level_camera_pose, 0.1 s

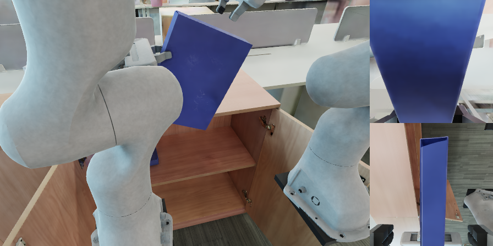R 112 120 654, -50 86 -12, 24 0 -97, 78. L -53 211 615, 96 -12 24, -24 0 97, 35. Camera 941, 0 59 80, 100 0 0
R528530413450586488524500403078 L487553404596488524476500597035

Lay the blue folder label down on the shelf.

L487554403596487525475500597000
